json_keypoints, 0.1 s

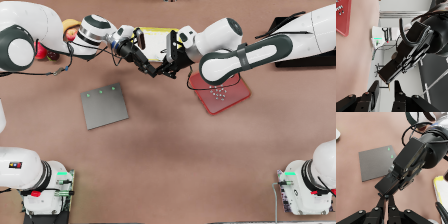R 398 62 205, -1 71 -71, 100 2 0, 8. L 394 88 204, -70 -72 0, 0 -1 100, 29. Camera -93 15 1045, 35 1 -94, 0 -100 -1
{"right": {"points": [400.1, -22.6, 290.2, 384.2, 61.9, 205.3, 412.5, 62.4, 205.2]}, "left": {"points": [477.8, 173.7, 204.0, 394.0, 87.6, 228.2, 393.9, 88.0, 179.1]}}

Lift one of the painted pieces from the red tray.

{"right": {"points": [400.0, -22.5, 290.3, 388.2, 62.0, 205.3, 408.6, 62.3, 205.2]}, "left": {"points": [482.0, 171.0, 204.0, 398.8, 84.7, 229.3, 398.5, 84.6, 180.1]}}
